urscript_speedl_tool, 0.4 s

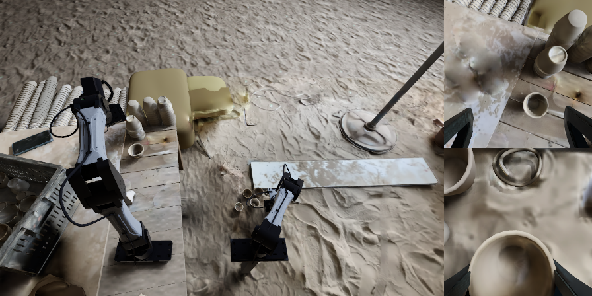R 334 1373 534, 4 93 38, 100 -6 5, 58. L -422 686 596, -29 83 47, 86 0 52, 85. Camera 1427, 2 82 57, 100 -2 0

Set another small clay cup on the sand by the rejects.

speedl(in_tool([0.001, 0.003, 0.008, 0.00, 0.00, 0.00]), a=5) # right
rq_move(111) # right
speedl(in_tool([0.000, 0.000, 0.000, 0.00, 0.00, 0.00]), a=5) # left
rq_move(31) # left
